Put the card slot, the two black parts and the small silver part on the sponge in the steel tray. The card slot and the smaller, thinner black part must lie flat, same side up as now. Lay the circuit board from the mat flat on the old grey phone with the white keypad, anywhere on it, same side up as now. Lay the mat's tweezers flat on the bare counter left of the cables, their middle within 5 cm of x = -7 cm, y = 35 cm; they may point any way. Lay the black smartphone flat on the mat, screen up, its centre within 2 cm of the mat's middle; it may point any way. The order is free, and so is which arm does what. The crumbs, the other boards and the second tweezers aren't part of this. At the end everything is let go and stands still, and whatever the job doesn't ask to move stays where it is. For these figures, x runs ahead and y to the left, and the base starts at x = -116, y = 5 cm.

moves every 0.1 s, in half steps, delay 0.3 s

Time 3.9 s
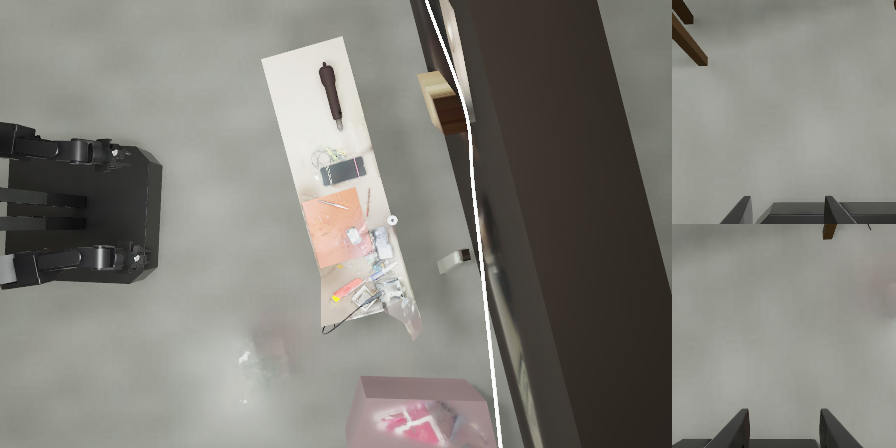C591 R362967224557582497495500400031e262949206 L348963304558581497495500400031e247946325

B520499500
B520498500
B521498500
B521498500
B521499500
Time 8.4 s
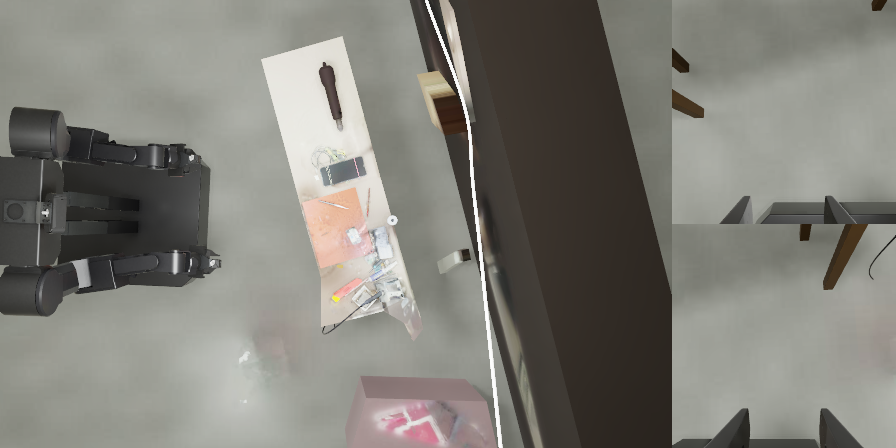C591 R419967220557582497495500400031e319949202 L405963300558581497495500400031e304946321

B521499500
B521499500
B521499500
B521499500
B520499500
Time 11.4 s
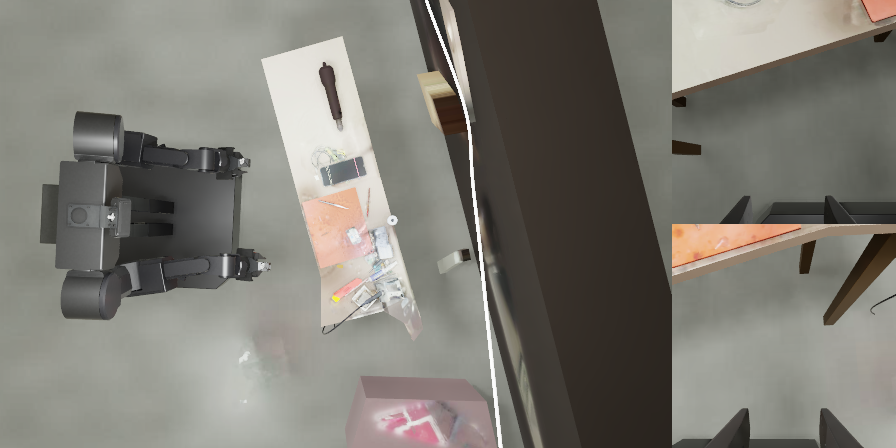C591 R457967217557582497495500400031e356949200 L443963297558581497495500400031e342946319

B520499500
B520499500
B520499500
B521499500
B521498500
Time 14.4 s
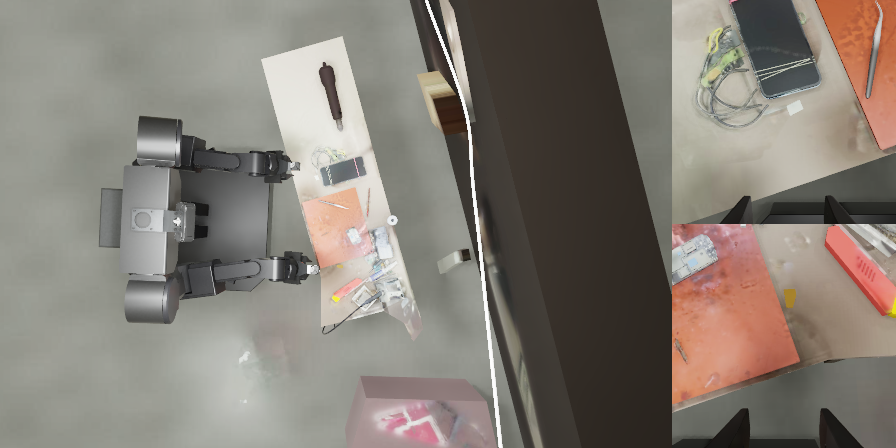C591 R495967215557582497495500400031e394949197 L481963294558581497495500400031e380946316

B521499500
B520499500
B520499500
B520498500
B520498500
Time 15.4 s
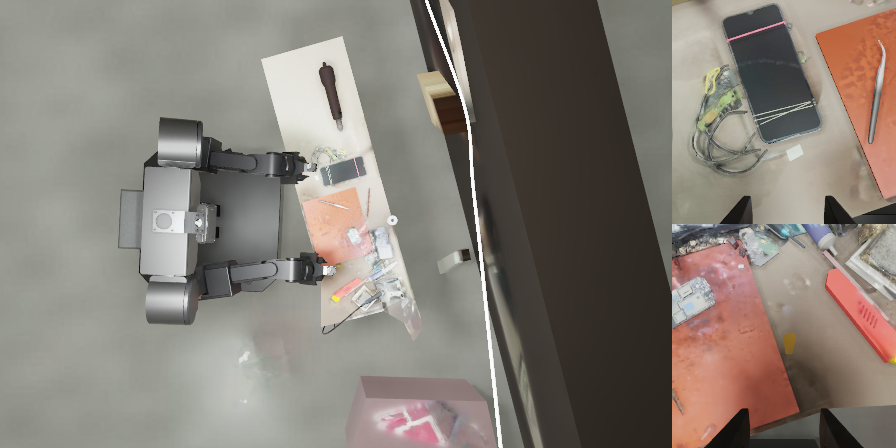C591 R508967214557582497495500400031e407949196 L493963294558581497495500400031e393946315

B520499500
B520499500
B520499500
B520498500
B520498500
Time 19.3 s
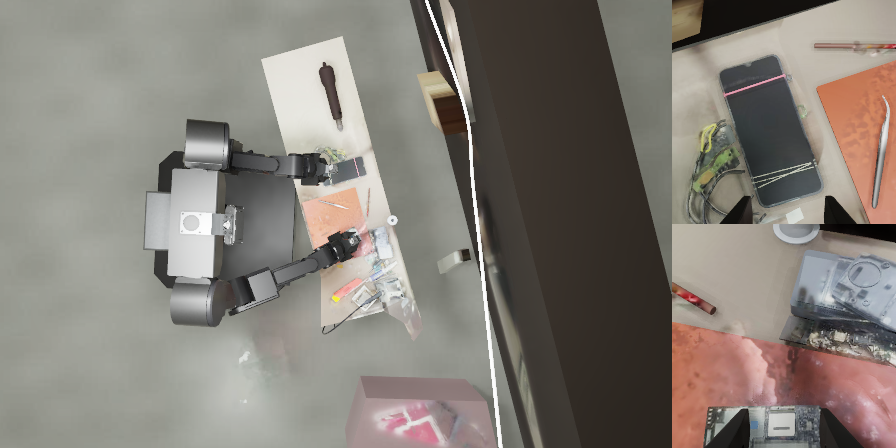C591 R536999239568564536547500412031e437947185 L508963293558581497495500400031e408946314

R500500506
R500498506
R502498504
hold
hold
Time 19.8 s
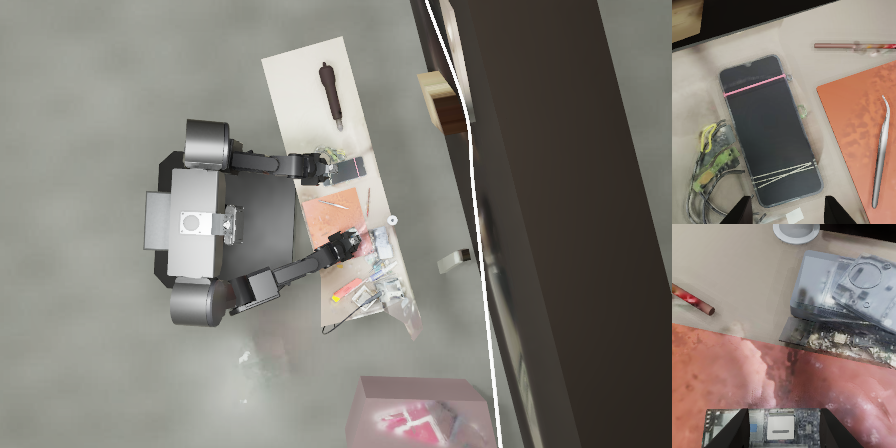C591 R536999239567564536548500412031e438947185 L508963293558581497495500400031e408946314

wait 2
R500502502
R500506502
R500508502
R502508500
R502506500
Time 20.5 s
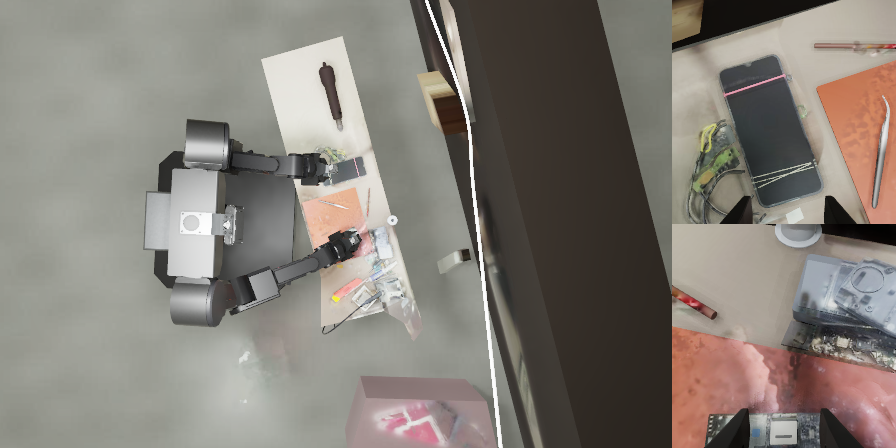C591 R536999240568564536548500412031e438947186 L508963293558581497495500400031e408946314

R500504500
R500502502
R498504500
hold
hold
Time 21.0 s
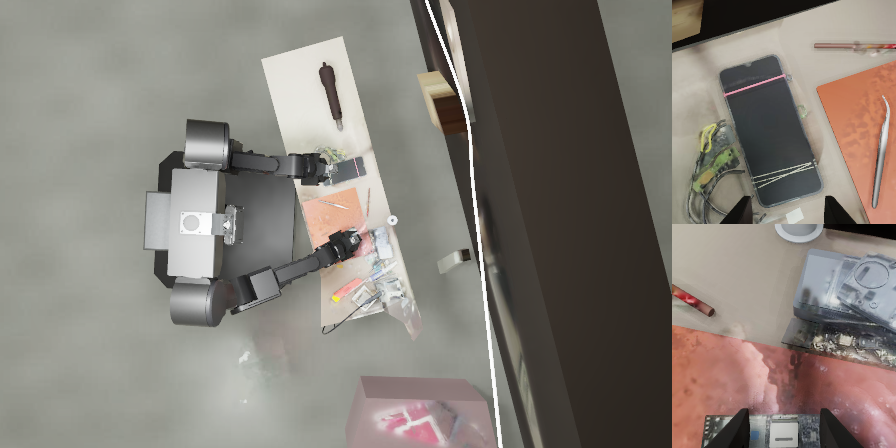C591 R536999240568564536548500412031e439947186 L508963293558581497495500400031e408946314

hold
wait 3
R500502500500500502476
R500502500500500502476
R500500498500502500489
R500500496
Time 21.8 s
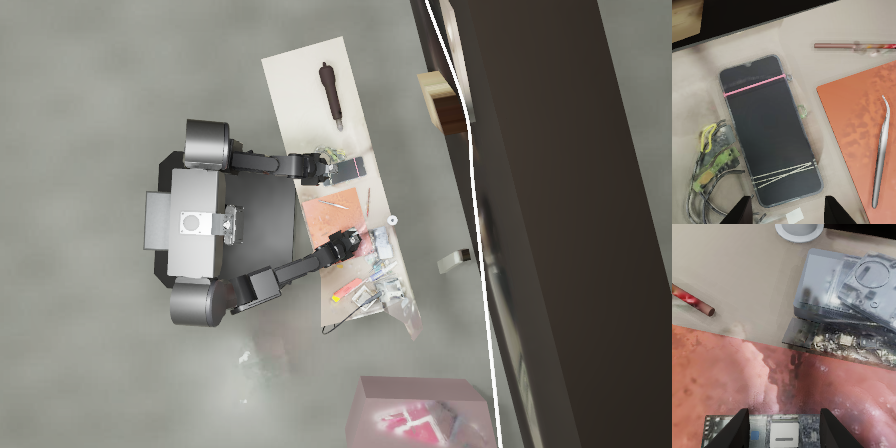C591 R536999240568564537548500412019e439947186 L508963293558581497495500400031e408946314

hold
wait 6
R502486500
R502472500
R501458486502510498500
R499444474504522496500
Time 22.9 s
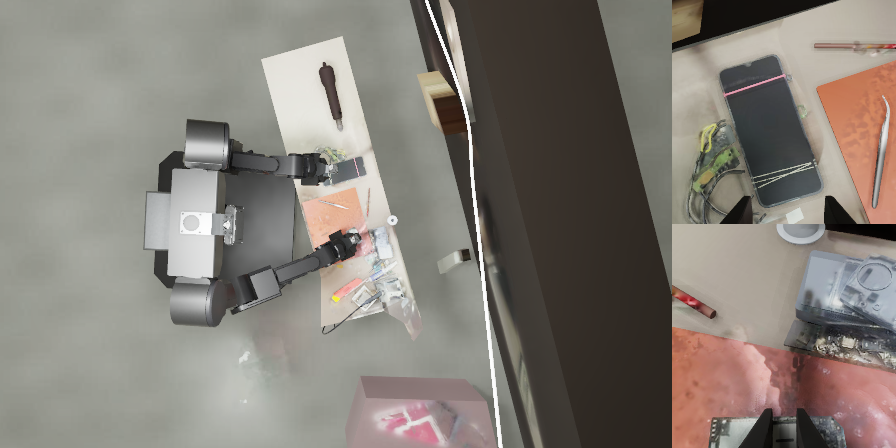C591 R536999240567565536548500412010e438947187 L508963293558581497495500400031e408946314

R489462450504542496500
R485478443506554494500
R479492437506562496500
R480494425504570496500
R484494421504572494500
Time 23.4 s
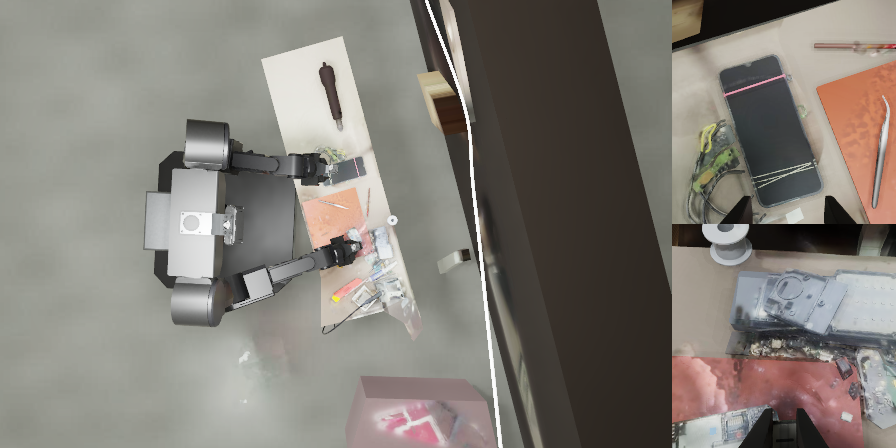C591 R536993229576563515521499402010e432948191 L509963293558581497495500400031e408946314

R486494421504572494500e501500554
R484502421502568498500e522498539
R488504426498562500500
R503498440500558496500
R511496477504528498500e542496506 Le502500498
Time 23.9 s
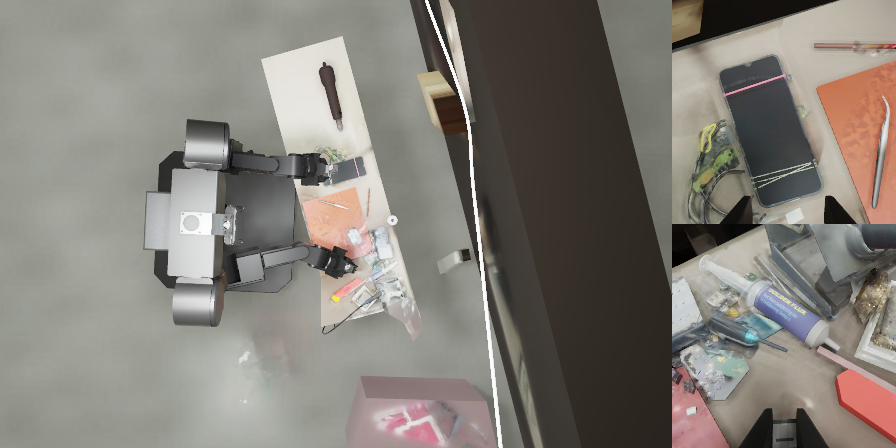C591 R531991207572559464456499410011e427949206 L509963293558581497495500400031e408946314

R503504472504526500500e541498486
R509502443492526498500
R523508435496526500500
R526508455500514500500
R518510469e532498458
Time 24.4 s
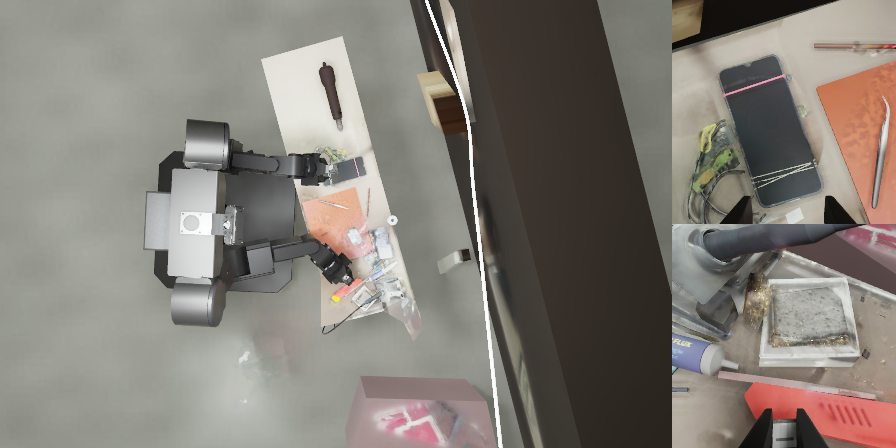C591 R530991196556558441427501432011e434948211 L509963293558581497495500400031e408946314

R507510482e518500461
R513494473490494499500
R509492482
R507494484
R505494484
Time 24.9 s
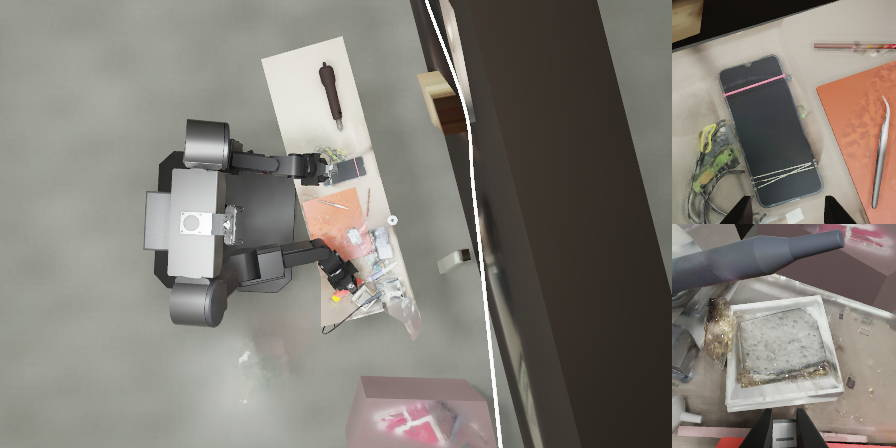C591 R533994191552559438423501437011e441948208 L509963293558581497495500400031e408946314

R505494484
R505494486
R506496492
R504498498
R500500500
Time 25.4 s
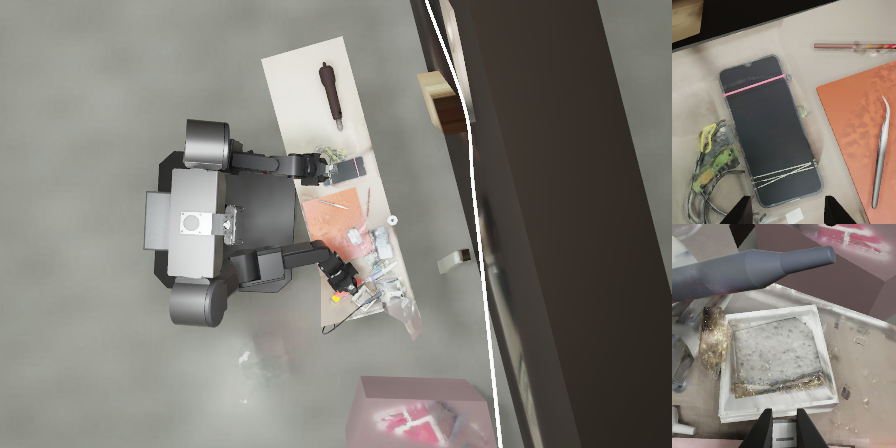C591 R534993189552558438423501437011e441948207 L509963293558581497495500400031e408946314

hold
hold
R507506486
R517512473
R524514461
R526514459
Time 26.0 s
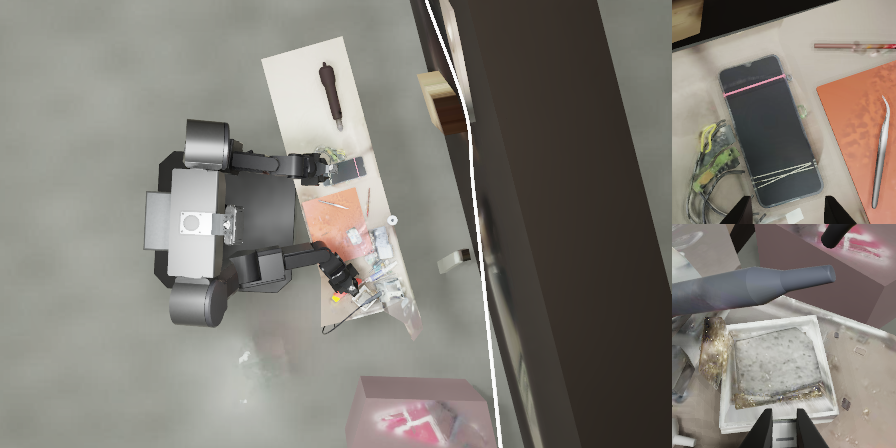C591 R535993189553558438423501436011e442947205 L509963293558581497495500400031e408946314

R518516469e532492466
R513516477e528492469
R511510483
R506512496
R504512502
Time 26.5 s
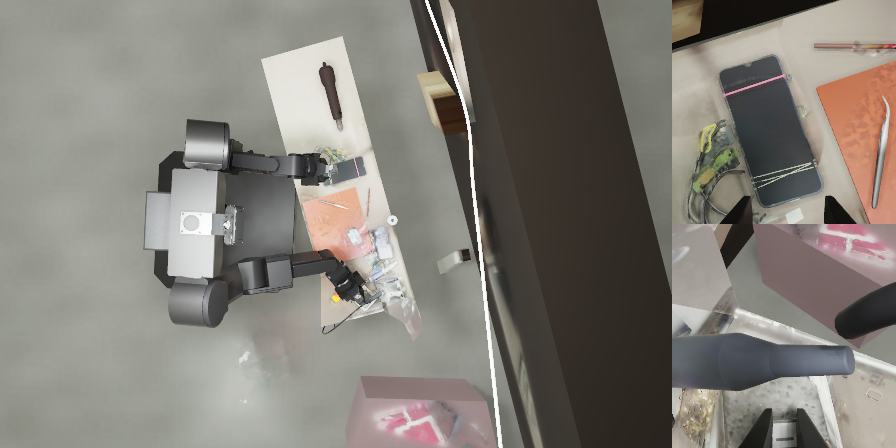C591 R540996180553557437423501436011e447946201 L509963293558581497495500400031e408946314

R502510502
R502504502
Re508496492
Re508498492
R504496500
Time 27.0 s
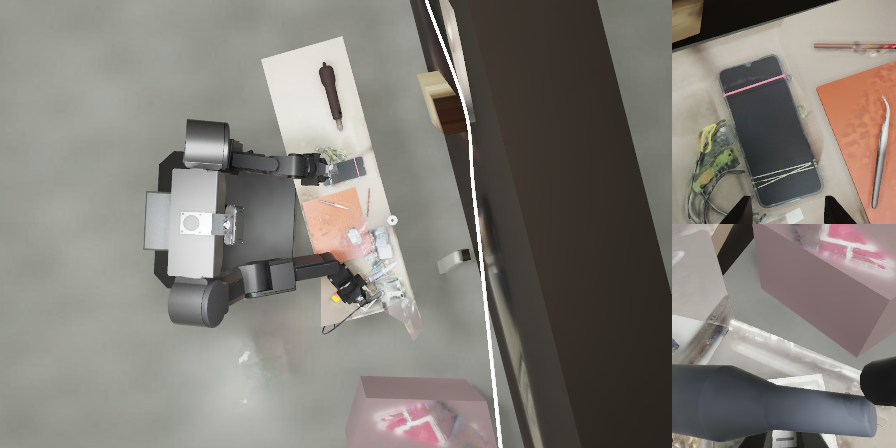C591 R542998179553557437423500436011e449946198 L509963293558581497495500400031e408946314

hold
hold
R502500504500502500510
R502500502500502500510
R502500506502500500507
R498502504
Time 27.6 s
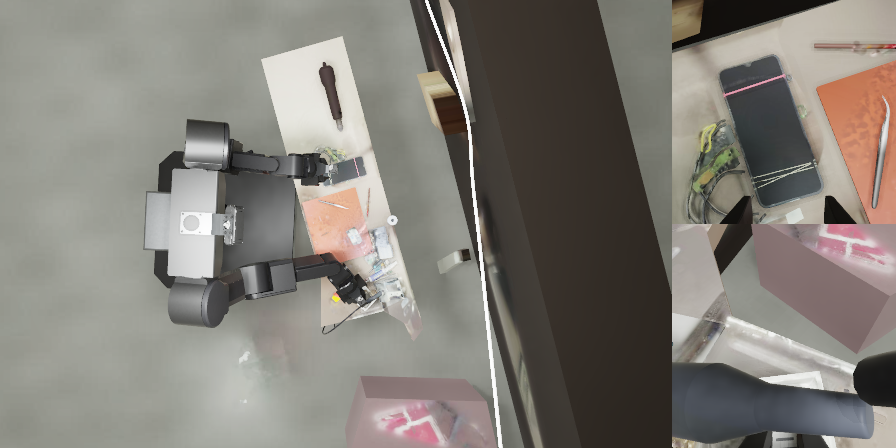C591 R541998179552557437423500436013e450945197 L509963293558581497495500400031e408946314

R496502502
R496502502
R496504502
R496504502
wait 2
R498496502
R494494506
R492492508
R489488513
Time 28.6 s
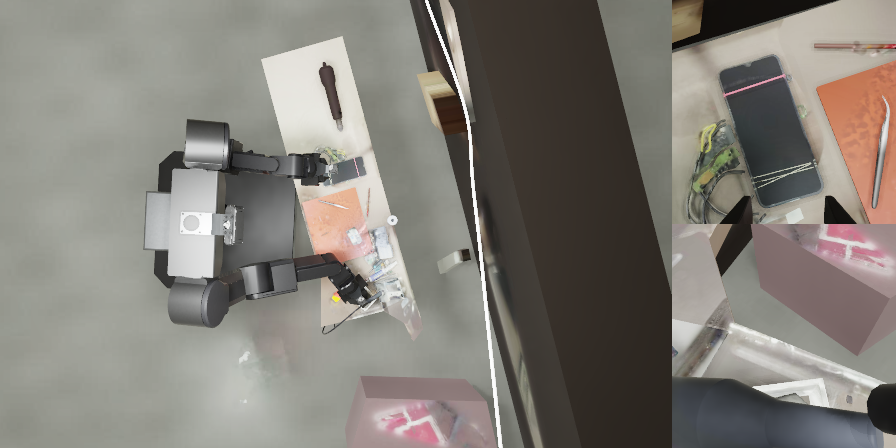C591 R542998179552557437423501437019e450945197 L509963293558581497495500400031e408946314

R479484521
R474478531e480506495
R473474555500486500500e469508486
R480468571500470498500
R491476555498452498500
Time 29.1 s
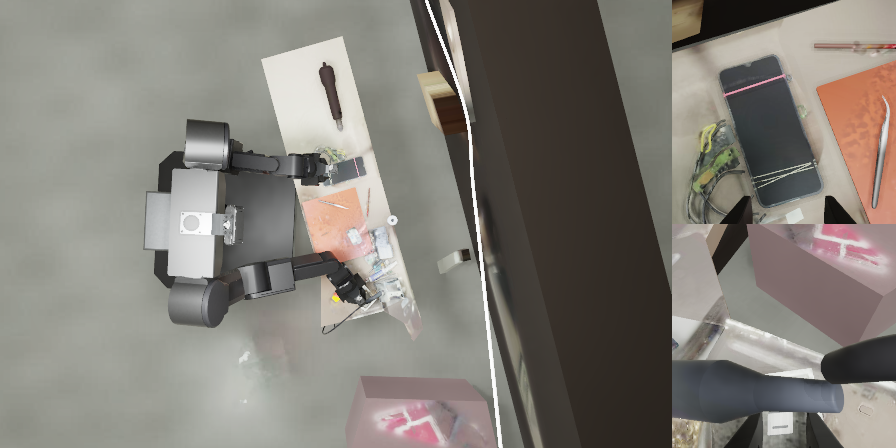C591 R538995182550558435421500439019e447946196 L509963293558581497495500400031e408946314

R507488550500434500500
R516488539496428498500
R518488541496428500500
R515492551496428502500
R519490553498428500500
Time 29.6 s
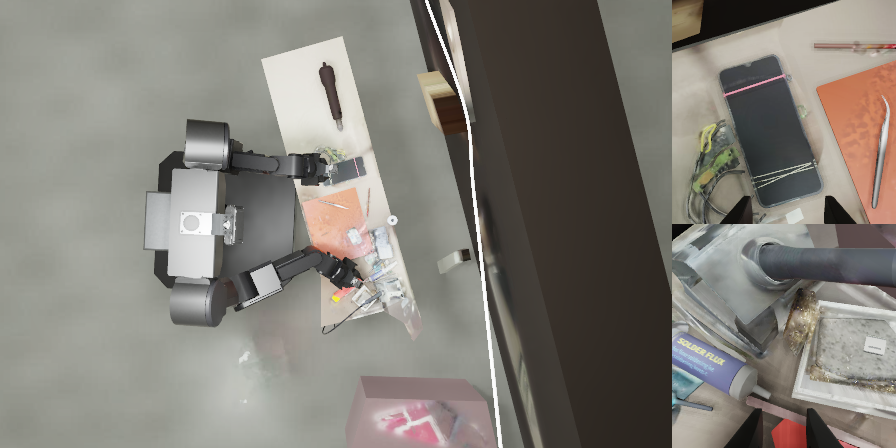C591 R539992200573560468459501409019e442946185 L509963293558581497495500400031e408946314

R524488549498428500500
R538478540496430498500
R538486534494438498500
R531500526492444500500
R523526519492456502500
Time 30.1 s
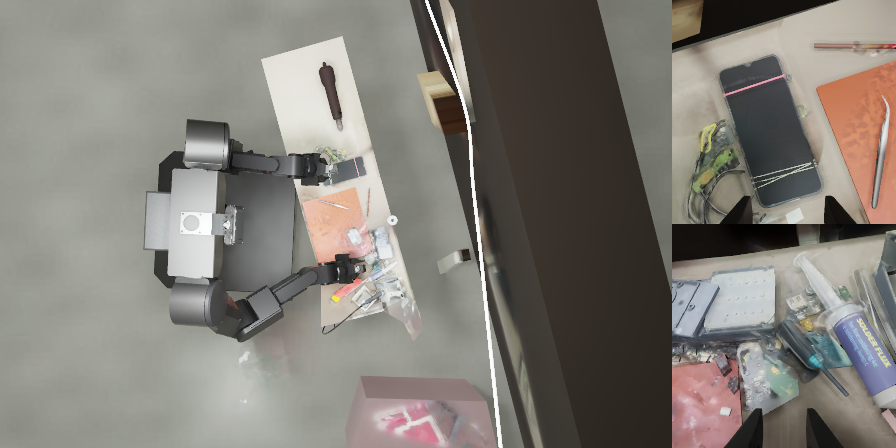C591 R542990219575562523527503404019e447939166 L509963293558581497495500400031e408946314

R526536507492468502500e556478507
R520542497492484504500
R518540495494498502500
R509528512
R507518516
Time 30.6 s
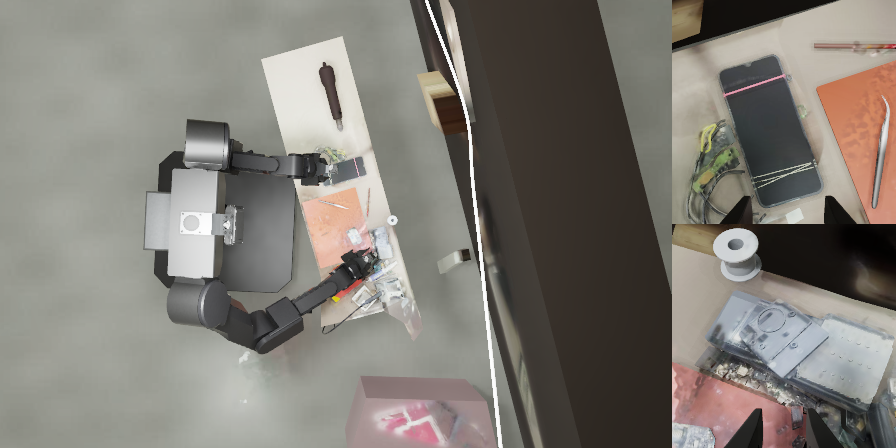C591 R548994225561564546560501420019e460931161 L509963293558581497495500400031e408946314

R508510508
R510506505
R508502508
R508500510
R506498510
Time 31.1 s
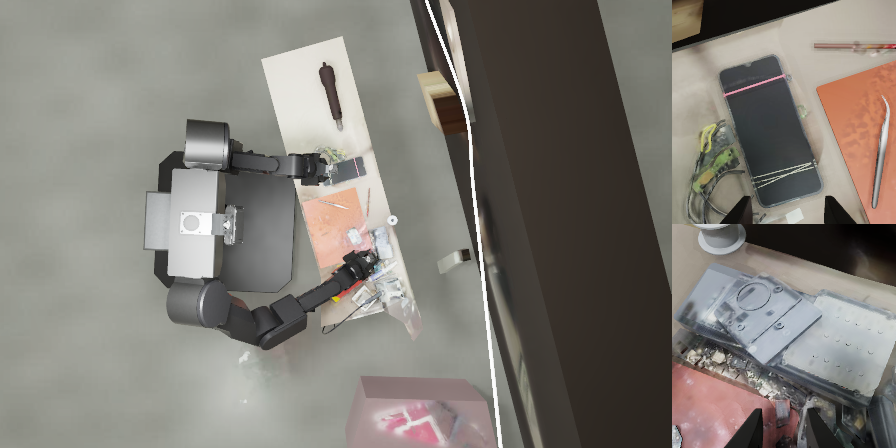C591 R548999225561565546560501420019e463932164 L509963293558581497495500400031e408946314

R506496510
R506496510
R506496510
R506496508
R502498504
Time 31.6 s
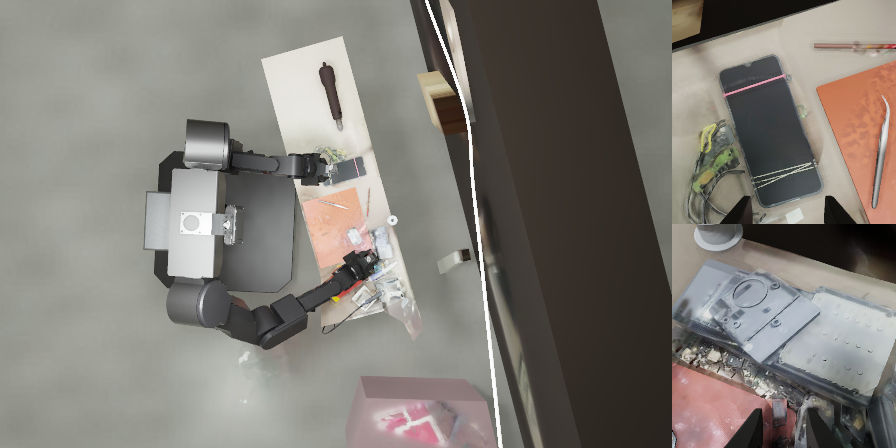C591 R548999225561565546560501420019e463931164 L509963293558581497495500400031e408946314

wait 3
R500502500
R500504500
R500506500
R500506502
R502506502
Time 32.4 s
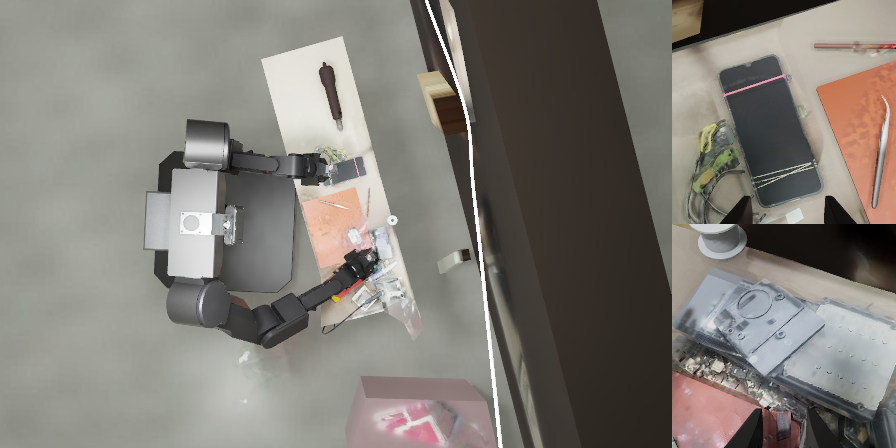C591 R549999226561565546560500420019e464931165 L509963293558581497495500400031e408946314

R502506502
R502504500
R502502500
hold
R502502502
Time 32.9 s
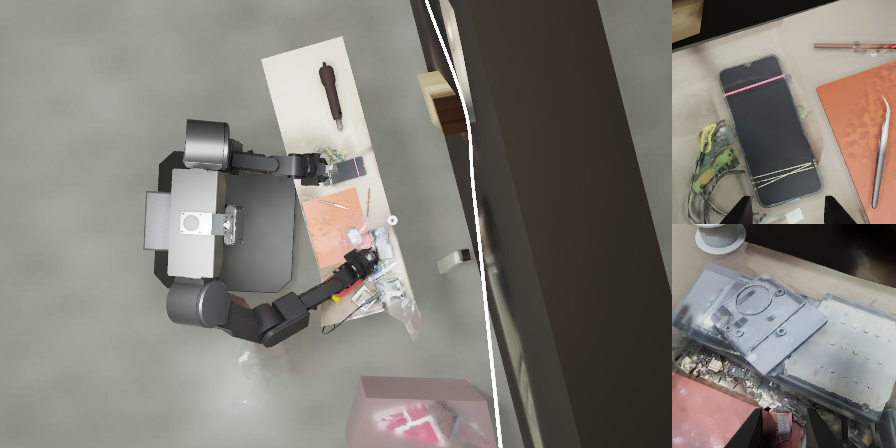C591 R549999227561564546560500420019e465932166 L509963293558581497495500400031e408946314

R500504502
R500504502
R498504500500500500480
R498504500500500500480
R496504500500500500493
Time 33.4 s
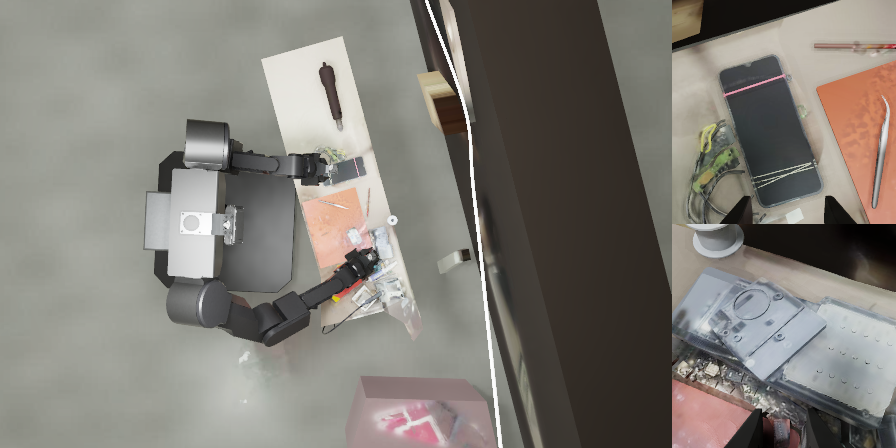C591 R550999227561564546560500420019e465931166 L509963293558581497495500400031e408946314

R496506500500500502495
R494504500500500502495
R496504500500500500495
R496502500
R496504500
R496502500
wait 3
R496488496
R492476494
R485458485502508500495
R483444471502518498495
R478458453504540496495
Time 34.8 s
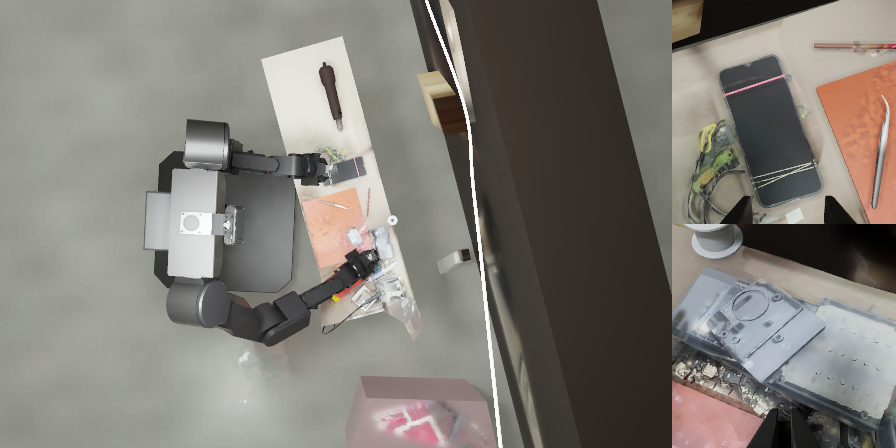C591 R550999228561565546561500421006e463932166 L509963293558581497495500400031e408946314

R475472449506558494495
R462488456506566496495
R462490466508570494495
R469482476510572492495
R472484465508574492495
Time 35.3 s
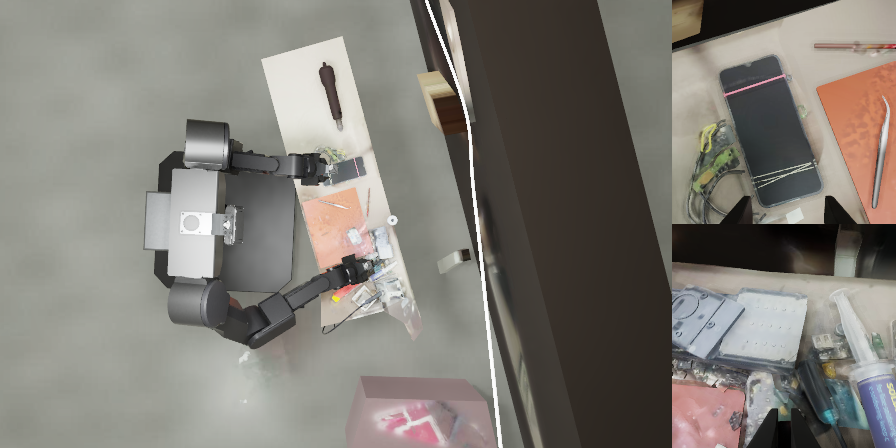C591 R545994213576564514522496403006e451938167 L509963293558581497495500400031e408946314

R472488457506572494495
R470496455504570496495
R474502457502562498495e493514590
R474510459500556502495e504508582
R484518455502548502495
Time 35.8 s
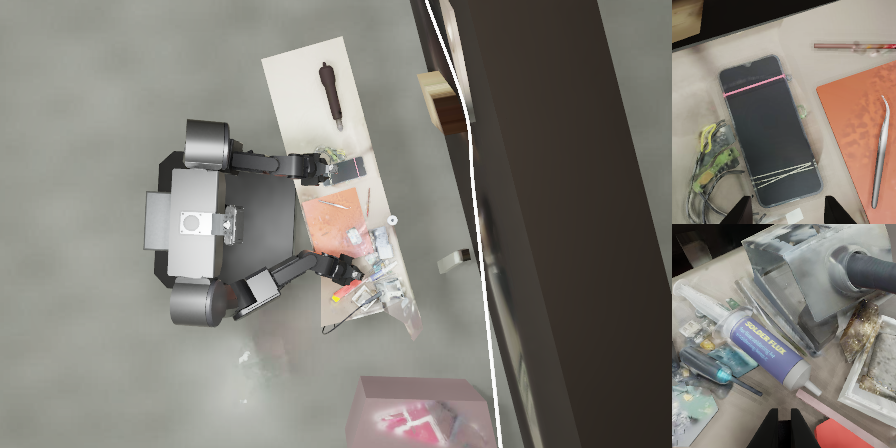C591 R539989203574557465457501410006e441946186 L509963292558581497495500400031e408946314

R502518454502536502495
R520508457500520500495
R526504469500508498495
R511506481e519494481
R503504486e513496481
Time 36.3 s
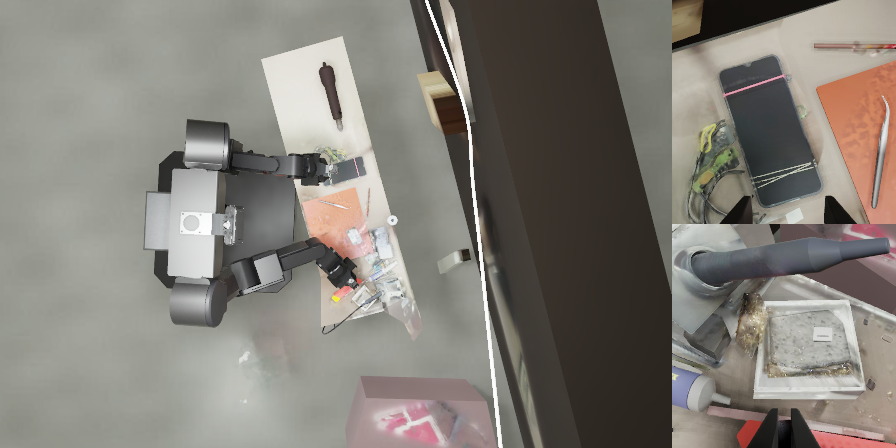C591 R536992194558557441428500430006e442948200 L509963292558581497495500400031e408946314

R509492488
R509492476
R507494476
R507494474
R505496480
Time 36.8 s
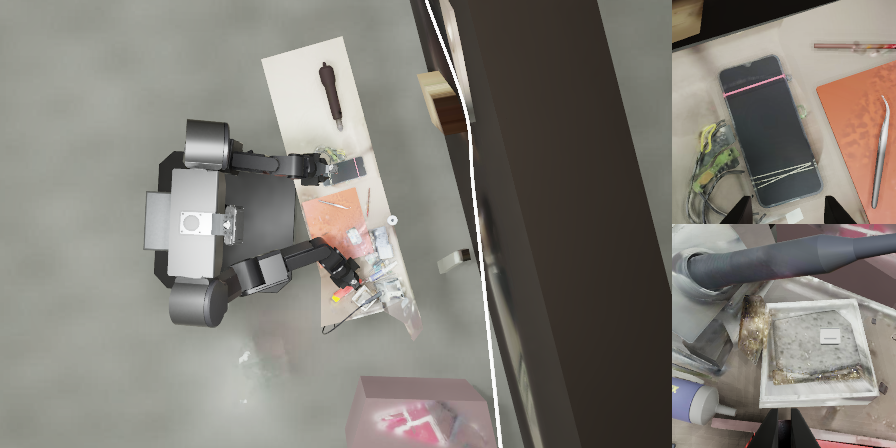C591 R536994195556559442428501431006e445947200 L509963292558581497495500400031e408946314

R502498492
hold
hold
R509504490
R517506481
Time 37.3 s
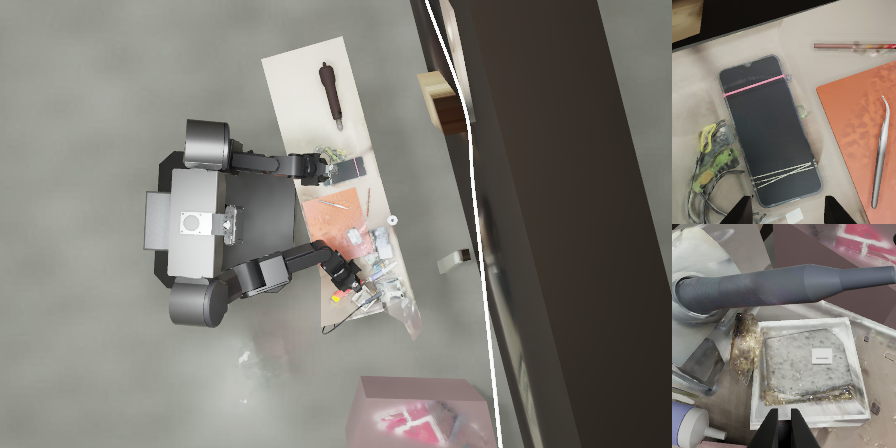C591 R537993192557557440427500431006e446946198 L509963292558581497495500400031e408946314

R524508465
R528514457
R522514463
R516514469e525490477
R509514480e519492481
R511508481
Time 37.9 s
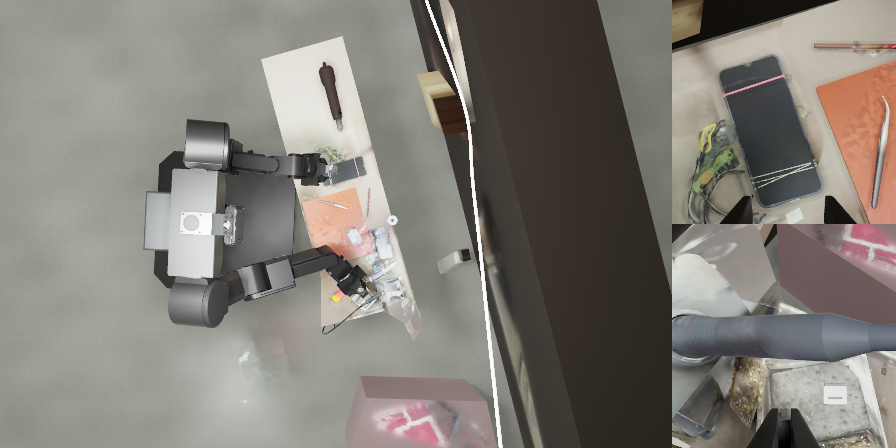C591 R544995186557557441428501431005e451945196 L509963292558581497495500400031e408946314

R506508492
R504510496
R502510498
R502508496
R500504500
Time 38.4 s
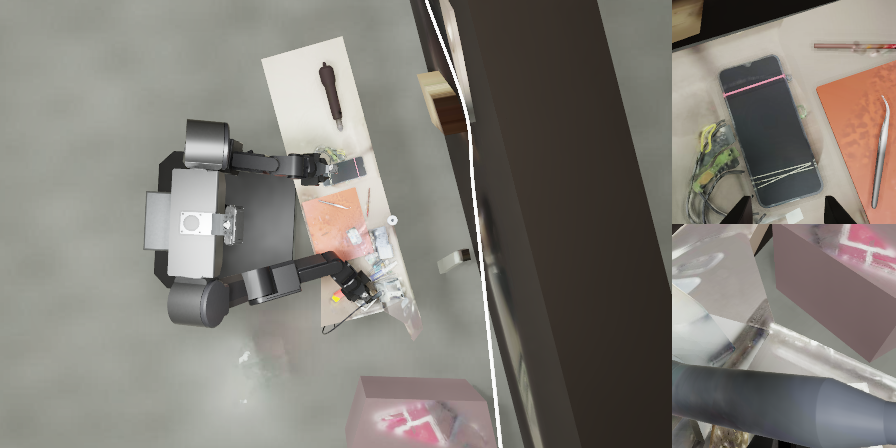C591 R546997183557557441428501431005e454944193 L509963292558581497495500400031e408946314

hold
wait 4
R498500502502500502514
R500500504502500502509
R502496502500500498507
hold
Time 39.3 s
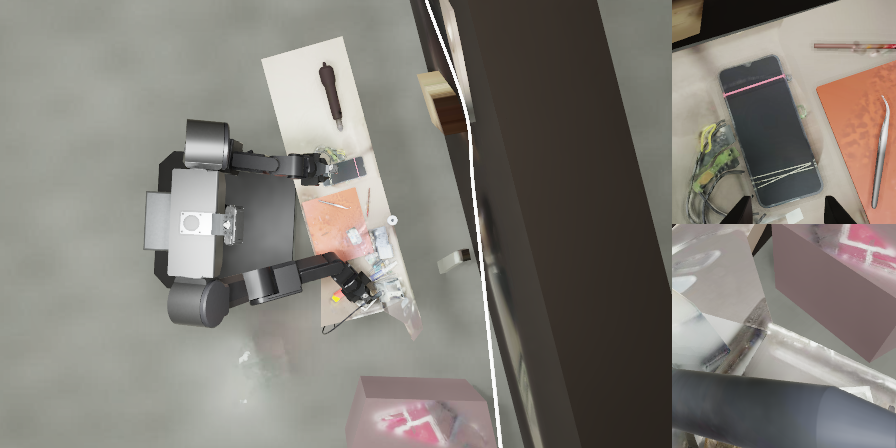C591 R546998182556557441427500431007e455944193 L509963292558581497495500400031e408946314

hold
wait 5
R496498502
R494496504
R491492510
R491488512
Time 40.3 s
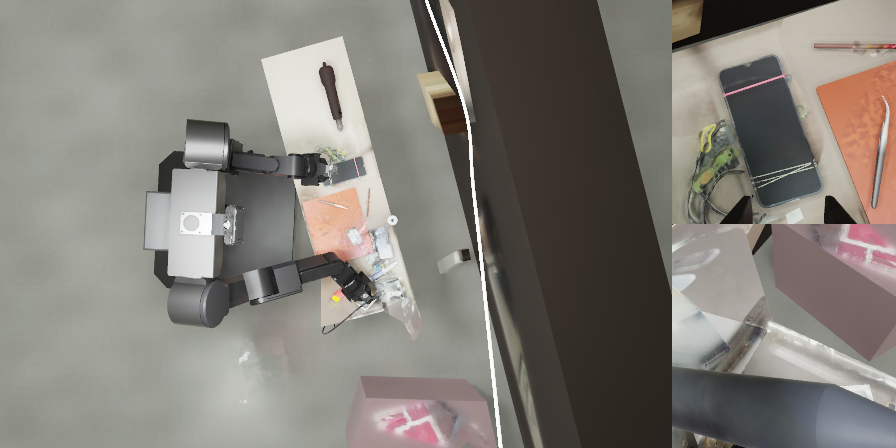C591 R546998182556557440427500431015e455944193 L509963292558581497495500400031e408946314

R481482523
R464480532
R457480560500484502506
R462478582502472502506e459510482
R481482605502448502500e468504458
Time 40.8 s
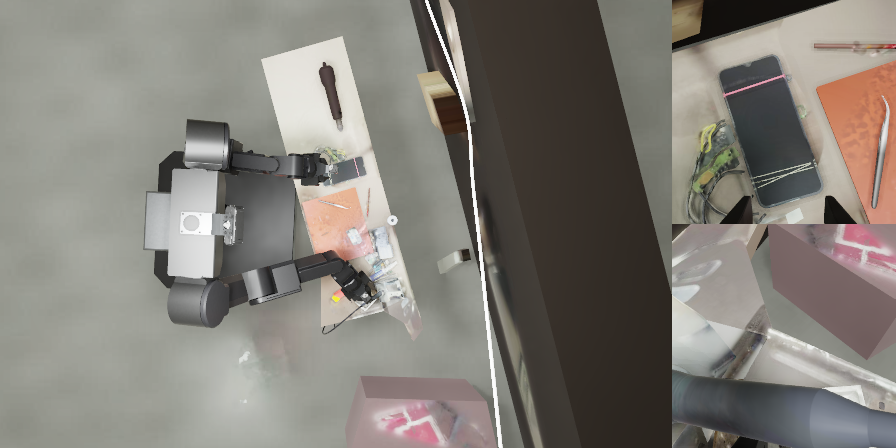C591 R544994184555557439426500433015e453944192 L509963292558581497495500400031e408946314

R501486604500428502500
R501492596498428504500
R497496592498434504500
R500508578498446502500
R505520558498458502500
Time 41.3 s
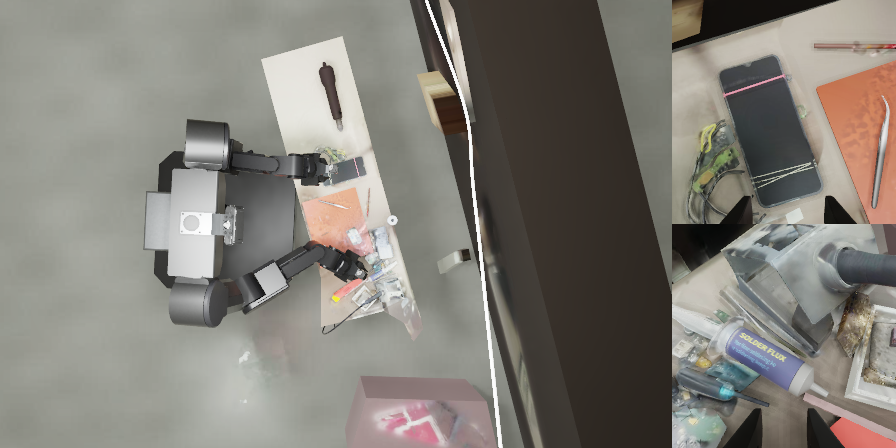C591 R542991211573563473465501406020e448945186 L509963292558581497495500400031e408946314

R507530526498478502500
R510534496494494500500
R499540488494498504500
R498532494
R502518496
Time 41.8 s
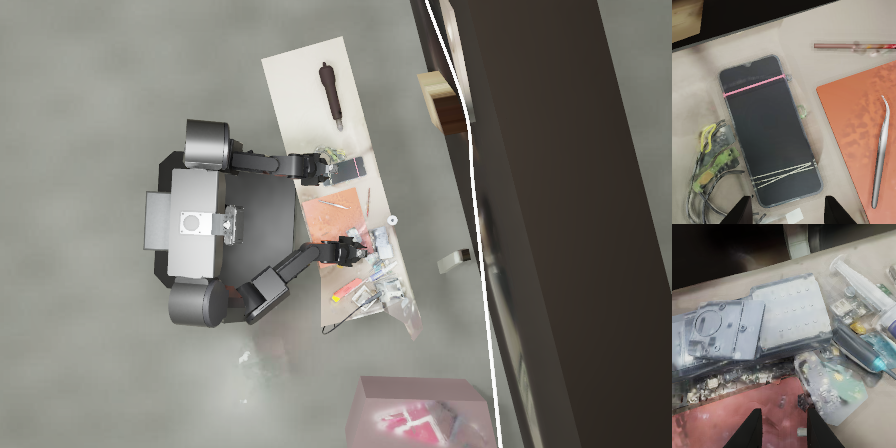C591 R542995225578563498496501400020e450943181 L509963292558581497495500400031e408946314

R502512500
R502506504
R502502506
R502500508
R502500508
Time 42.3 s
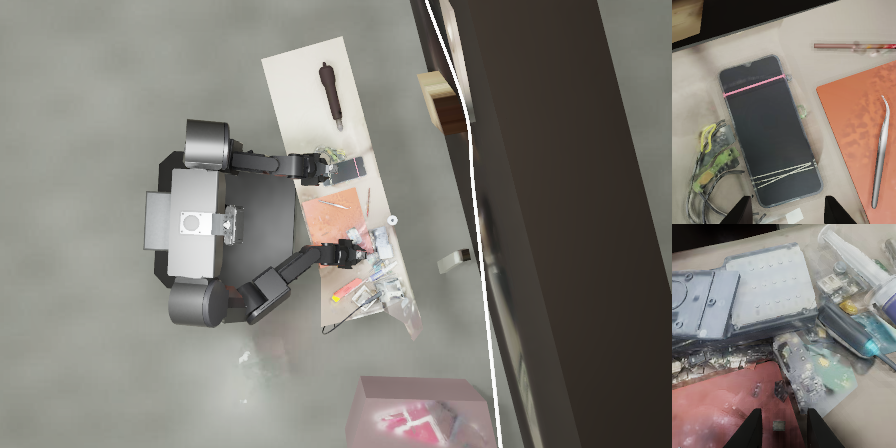C591 R542999223576564497496499400020e451943181 L509963292558581497495500400031e408946314

R502500508
R502498506
R502498504
hold
hold
R500504500
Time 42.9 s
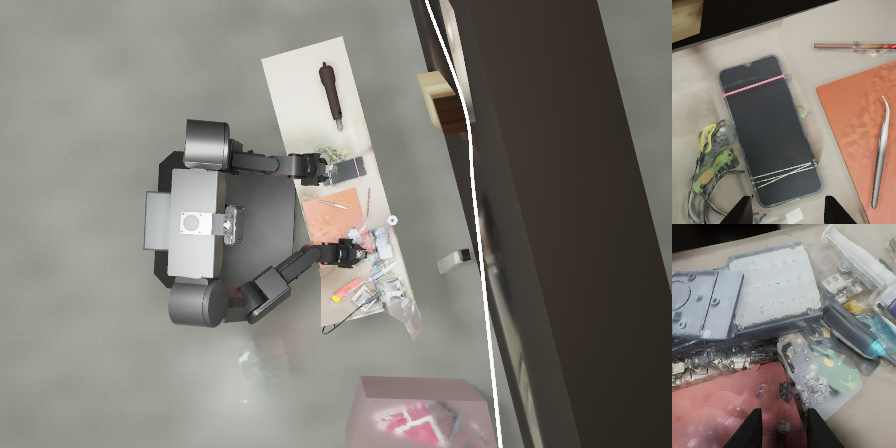C591 R542999224576564497496500400020e451943181 L509963292558581497495500400031e408946314

R500508500
R500510500
R502508500
R502506498
R502506498
R500506498
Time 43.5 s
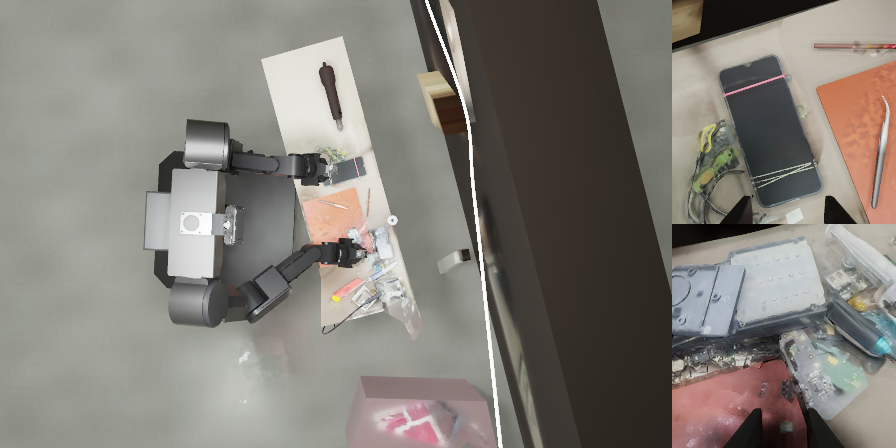C591 R542999225576564497497499400020e451943182 L509963292558581497495500400031e408946314

R498506498
R496506496500502502480
R496506496500502502480
R498504494500502500493
R498504494
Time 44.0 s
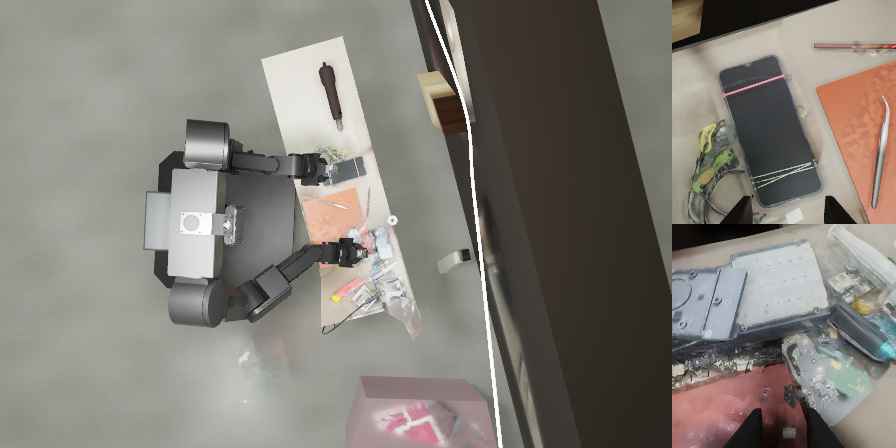C591 R543999225577564498497500400007e452943182 L509963292558581497495500400031e408946314

R496506494
R496506496
R496506496
R496506496
R496504496
R498502498
hold
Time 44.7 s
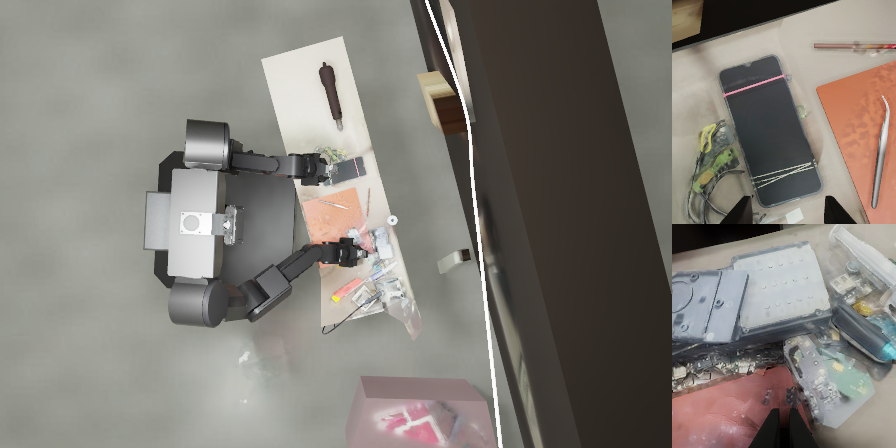C591 R543999225577563498497500400004e452943183 L509963292558581497495500400031e408946314

R500490498
R500478498
R497454488500506498496
R495434484500512494496
R484442457501530488496
R469464431501546488496
R454486420500556492496
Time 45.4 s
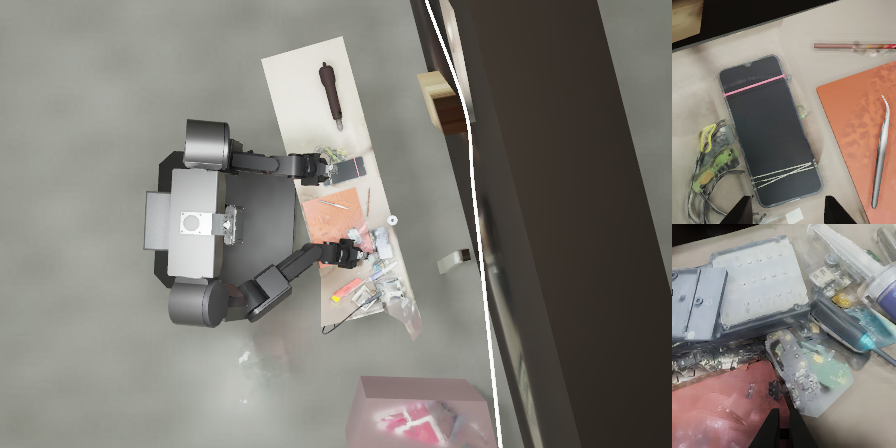C591 R542997222575566490488499401004e450944183 L509963292558581497495500400031e408946314

R454488430502558492496
R467484448503552490496
R473486447501548490496
R486496451500534496496
R498508460502522500496
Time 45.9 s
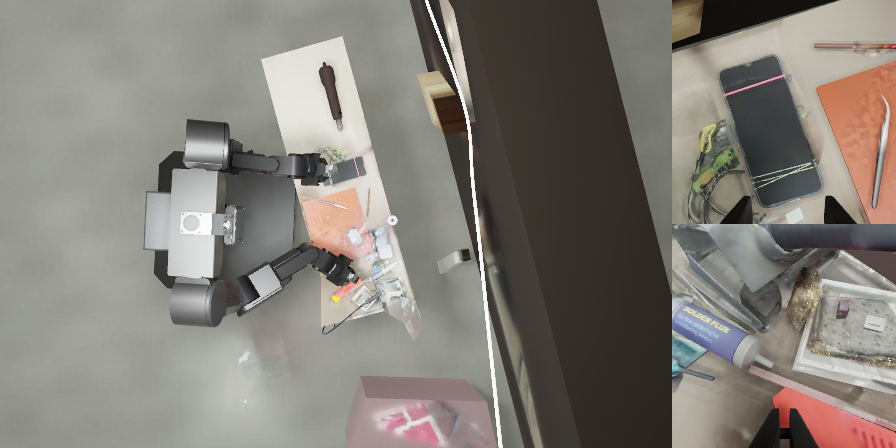C591 R533992198565559452441498419004e443946187 L509963293558581497495500400031e408946314

R512508469500510498496
R523502483
R526488501
R520484505
R514484507
